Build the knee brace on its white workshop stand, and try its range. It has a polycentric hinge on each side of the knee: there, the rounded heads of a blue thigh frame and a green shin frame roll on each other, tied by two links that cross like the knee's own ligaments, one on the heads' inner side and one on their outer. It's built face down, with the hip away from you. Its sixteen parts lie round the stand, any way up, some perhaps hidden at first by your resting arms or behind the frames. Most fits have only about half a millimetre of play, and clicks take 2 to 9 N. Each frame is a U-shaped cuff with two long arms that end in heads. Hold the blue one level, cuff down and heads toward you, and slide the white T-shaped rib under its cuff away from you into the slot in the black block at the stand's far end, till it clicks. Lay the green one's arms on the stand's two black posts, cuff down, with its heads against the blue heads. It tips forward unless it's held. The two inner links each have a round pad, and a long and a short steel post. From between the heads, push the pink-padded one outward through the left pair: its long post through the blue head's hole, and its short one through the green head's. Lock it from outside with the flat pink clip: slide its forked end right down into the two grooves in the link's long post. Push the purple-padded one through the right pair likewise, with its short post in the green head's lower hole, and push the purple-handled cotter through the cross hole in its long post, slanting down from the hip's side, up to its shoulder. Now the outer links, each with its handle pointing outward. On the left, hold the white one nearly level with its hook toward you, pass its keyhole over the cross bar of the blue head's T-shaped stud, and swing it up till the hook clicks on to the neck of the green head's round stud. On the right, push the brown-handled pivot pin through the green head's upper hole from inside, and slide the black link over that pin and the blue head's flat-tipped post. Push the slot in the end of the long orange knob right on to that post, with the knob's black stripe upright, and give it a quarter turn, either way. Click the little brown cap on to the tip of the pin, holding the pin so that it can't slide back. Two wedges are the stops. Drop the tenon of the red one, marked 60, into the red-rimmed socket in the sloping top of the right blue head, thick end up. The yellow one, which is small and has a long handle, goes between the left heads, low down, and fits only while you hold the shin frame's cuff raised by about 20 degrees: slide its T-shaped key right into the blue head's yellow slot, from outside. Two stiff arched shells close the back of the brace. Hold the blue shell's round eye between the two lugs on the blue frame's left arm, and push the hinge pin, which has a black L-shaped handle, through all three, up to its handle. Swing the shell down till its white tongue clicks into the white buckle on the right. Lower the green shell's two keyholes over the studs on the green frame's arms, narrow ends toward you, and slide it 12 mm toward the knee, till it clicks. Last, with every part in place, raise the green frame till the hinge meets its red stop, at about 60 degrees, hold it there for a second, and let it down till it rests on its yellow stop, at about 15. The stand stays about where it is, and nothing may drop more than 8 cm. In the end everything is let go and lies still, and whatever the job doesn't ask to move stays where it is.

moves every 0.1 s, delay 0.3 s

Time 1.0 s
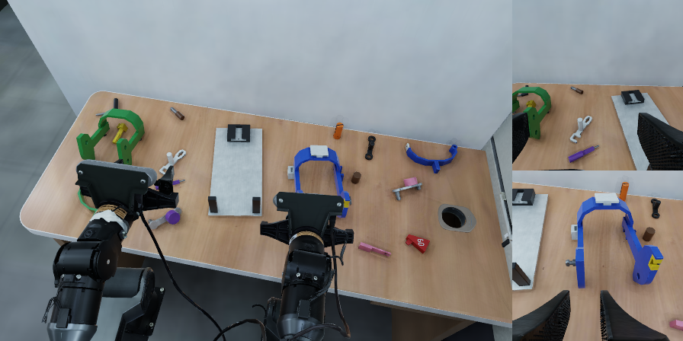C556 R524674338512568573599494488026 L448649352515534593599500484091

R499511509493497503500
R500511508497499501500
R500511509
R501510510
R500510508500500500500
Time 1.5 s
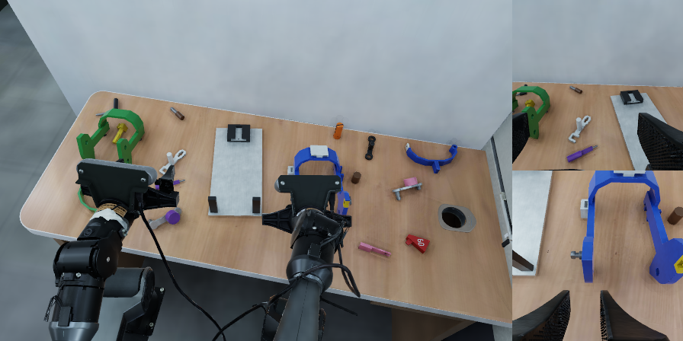C556 R523680343503581558600498497026 L448649352515534593599499484091

R500510507499499501500
R500509506
R500509506
R500507504
R501505502
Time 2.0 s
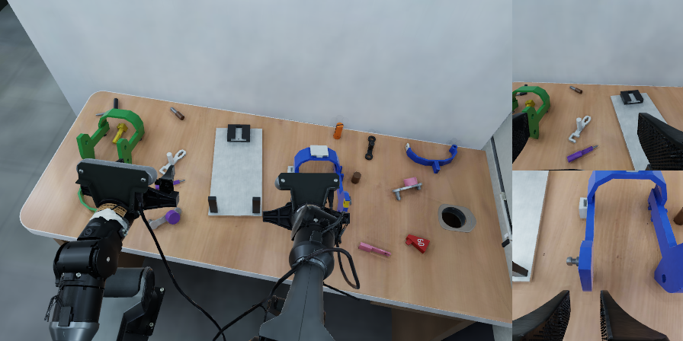C556 R523684346502582558600499498026 L448649352515534593599499484091

R500504501
R500503500
R500503500
R500503500
hold
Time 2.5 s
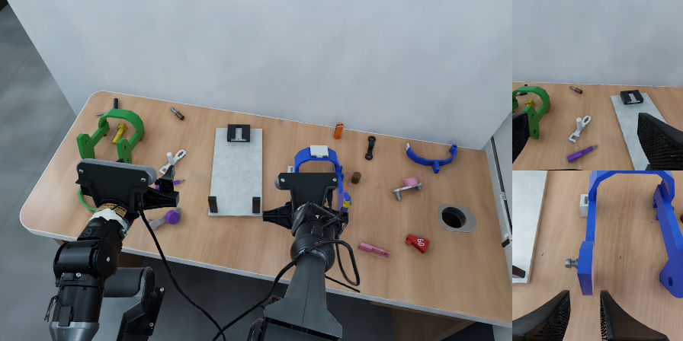C556 R523686347502582557600499498026 L448649352515534593599499484091

hold
hold
hold
R500504505
R500509509
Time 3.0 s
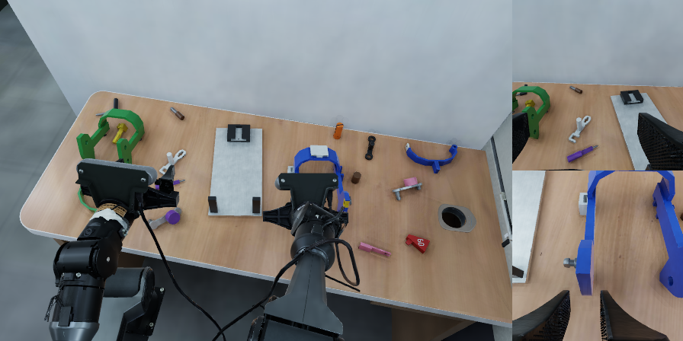C556 R523687347502583556600499498026 L448649352515534593599499484091

R500511511
R501511510
R501510508501501500500
R501506506
R500505505
R500505505
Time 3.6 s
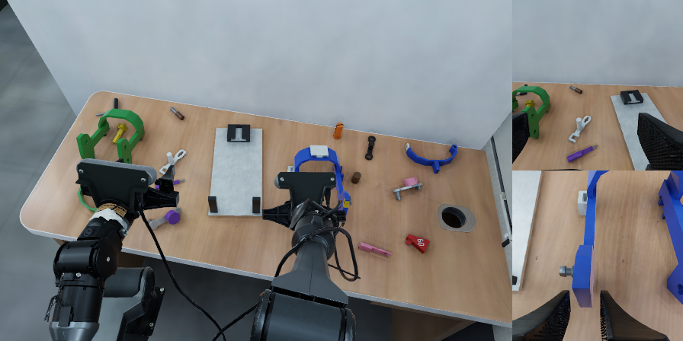C556 R523690350502583556600500498026 L448649352515534593599499484091

R500507505
R500507505
R501506504
R500503503
hold
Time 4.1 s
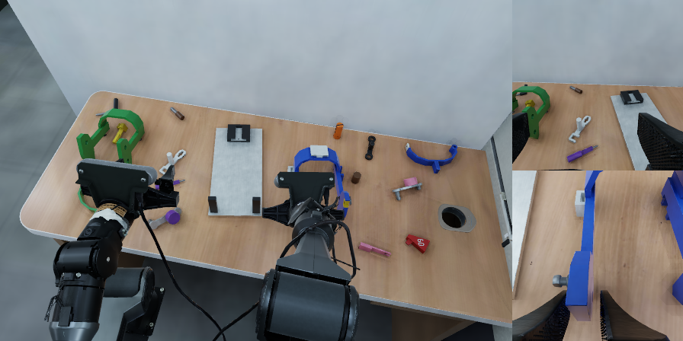C556 R523693352502583556600500497026 L448649352515534593599499484091

hold
hold
hold
R500500499500500500473
R500500500500500500473
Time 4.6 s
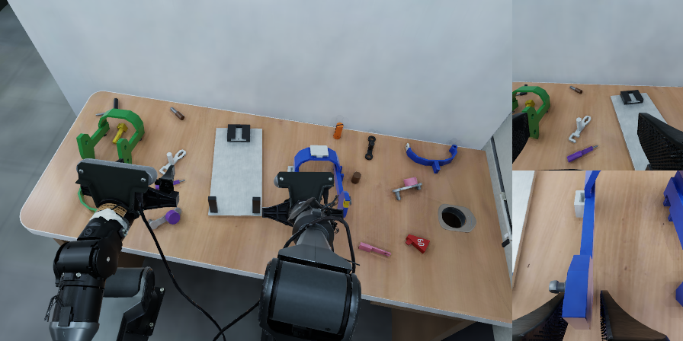C556 R523694353502582557600500497026 L448649352515534593599499484091

R500500500500500500487
R500500500500500500490
R500500500500500500490
R500500500500500500490
hold
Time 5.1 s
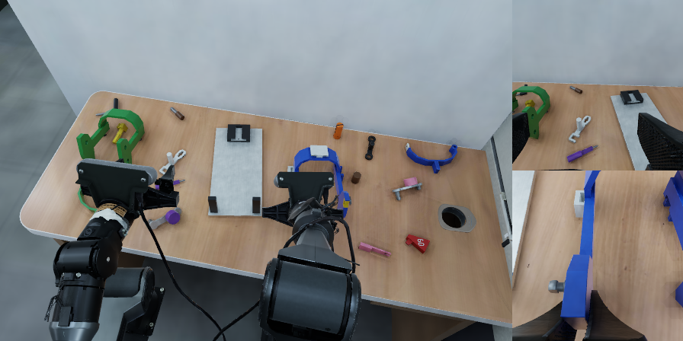C556 R523694353502582557600500497010 L448649352515534593599499484091

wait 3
R499496500 L507502501495502494460
R498492501500499501490 L514503503491503487460
R498486501 L519504504488503482460
R498480501 L521504504487502480469
R500478502501501501490 L522504503486502480482
R505476504503503500490 L523504503485502481494
R506477507504505501490 L525504502485502481500
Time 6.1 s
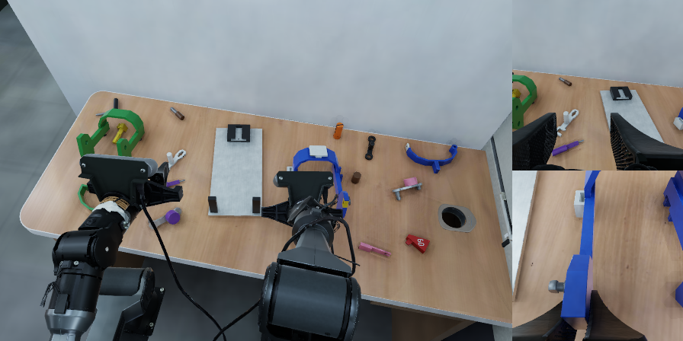C556 R522693352500584555600501498010 L453650353523541588597483483033

R506477509505505502490 L526504501484502481500
R506478509505506503490 L526503500484501482500
R506478510506506503490 L526503500483500482500
R506478510506506503490 L526503500483500483500
R506477510506506503490 L525504500483500484500
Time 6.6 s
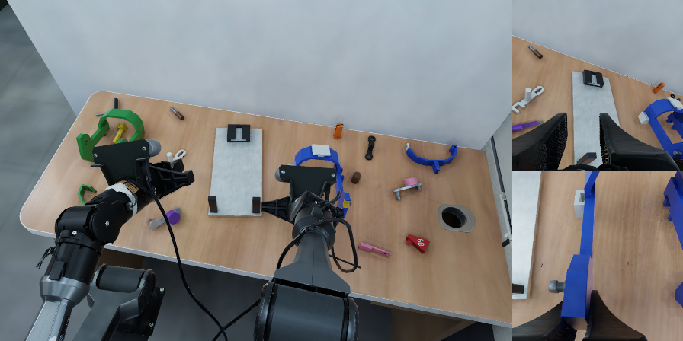C556 R522689352499584554600505493010 L461652355535551579590459486028

R505477509506507504490 L526504499482500484500
R504477509506507504490 L527503498482500484500
R504476509506507505490 L527503497481499485500
R505476509506507505490 L527503497481499485500
R505476508506507504490 L527503497480499486500
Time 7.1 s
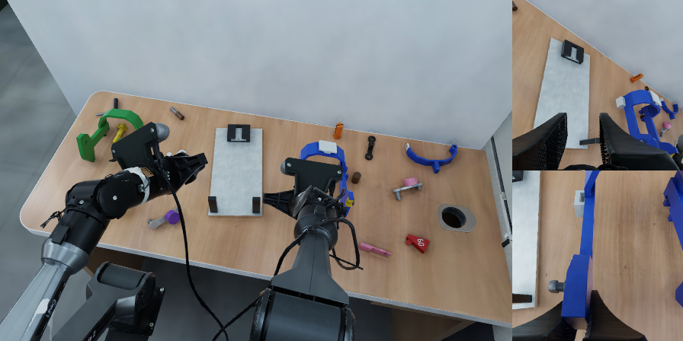C556 R523685353499583555598511486010 L471653355548559565578437500028

R504476508506507504490 L528503496480499486500
R504476507506506504490 L529503495480499487500
R505475507506506504490 L529503495480499487500
R505475507506506504490 L528502494479499488500
R504475507506506504490 L528502494479499489500
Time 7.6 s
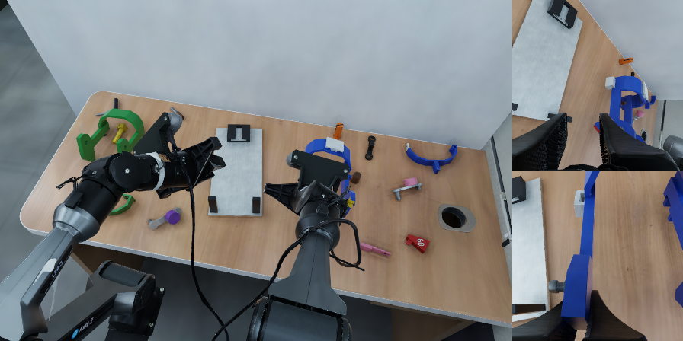C556 R523680353497582557595520477010 L482655355559564548563425522028

R504472507506507505490 L529502493478499489500
R504469506507508507490 L529503492478498490500
R503462505507511510490 L520501493485499493500
R502457503508513512490 L511501494492500496500
R500451501508515514490 L505499495497501498500
